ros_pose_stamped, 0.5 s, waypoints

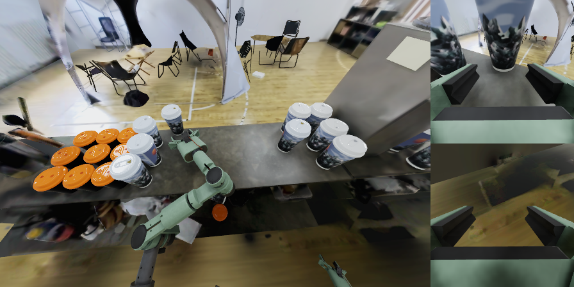R 720 -429 -728, 72 -1 -70, -1 -100 0, 75. L 853 663 38, 54 77 -33, 82 -57 0, 73. Base. Camera 549 353 483, 56 24 -79, 37 -93 -1
right_pose: {position: {x: 0.7197, y: -0.4294, z: -0.7276}, orientation: {x: 0.921, y: -0.008, z: 0.390, w: 0.001}}
right_gripper: {position: 0.0754}
left_pose: {position: {x: 0.8533, y: 0.6635, z: 0.0379}, orientation: {x: -0.723, y: -0.378, z: -0.513, w: 0.266}}
left_gripper: {position: 0.0733}
base: {forward: 0.0000, left: 0.0000, turn_left: 0.000}

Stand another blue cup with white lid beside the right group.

right_pose: {position: {x: 0.7197, y: -0.4295, z: -0.7277}, orientation: {x: 0.921, y: -0.008, z: 0.390, w: 0.000}}
left_pose: {position: {x: 0.9006, y: 0.7275, z: 0.0266}, orientation: {x: -0.724, y: -0.379, z: -0.511, w: 0.266}}
left_gripper: {position: 0.0754}
